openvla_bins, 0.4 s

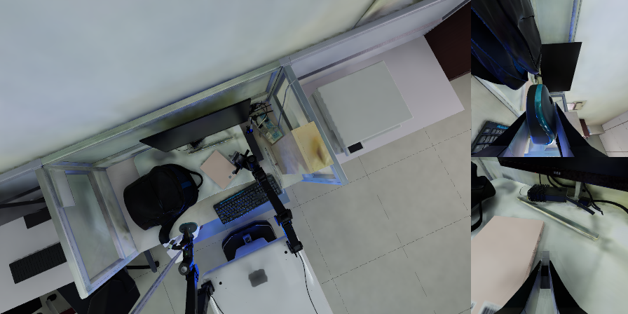R -17 3 1243, -75 -36 56, 49 -86 11, 13. L -273 402 1086, -9 -99 9, -1 -9 -100, 36. Camera 1339, 0 -9 -100

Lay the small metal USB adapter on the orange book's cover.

105 157 127 127 128 133 0 128 128 128 128 128 128 45
